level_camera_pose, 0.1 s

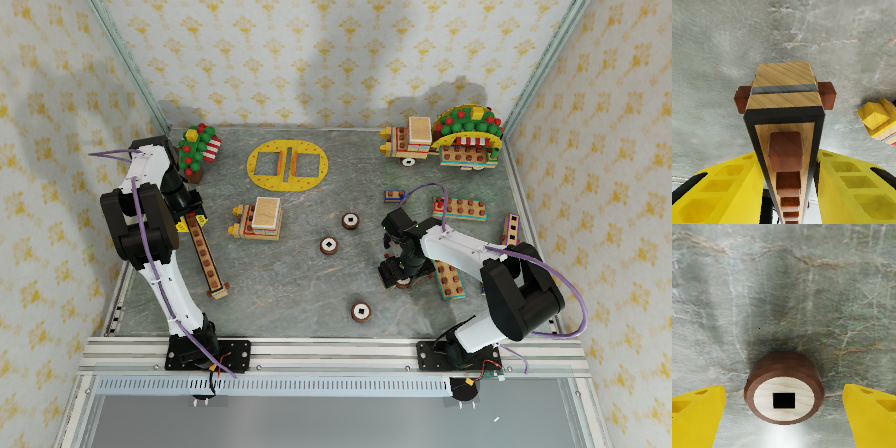R 186 928 365, -1 100 2, 94 0 34, 78. L -379 872 490, 13 96 -25, 89 0 45, 31. Camera 954, 1 87 49, 100 -1 0
R547732341499600502594500534078 L405718372513596475589500545031

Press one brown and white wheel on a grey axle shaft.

R547734341501600499594500535078 L405718372513596475589500545000
